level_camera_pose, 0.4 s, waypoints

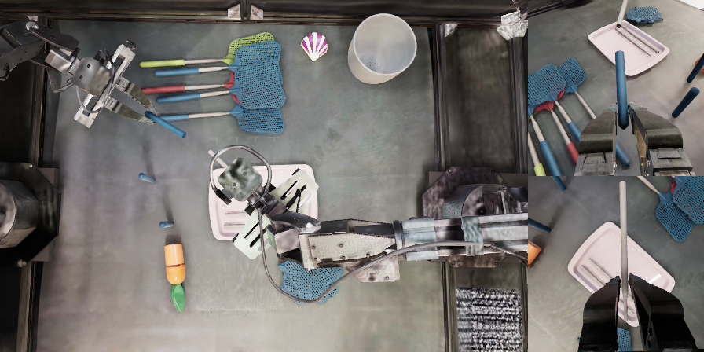R 17 697 29, -28 91 30, 69 -3 72, 7. L -178 739 181, 75 48 -46, -53 1 -85, 11. Camera 854, 4 99 10, 100 -4 0
R504674257472591530569497572007 L456685295575548454447501415011

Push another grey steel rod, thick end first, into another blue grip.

R503673259468590528564500576000 L459685295574527439437500423000
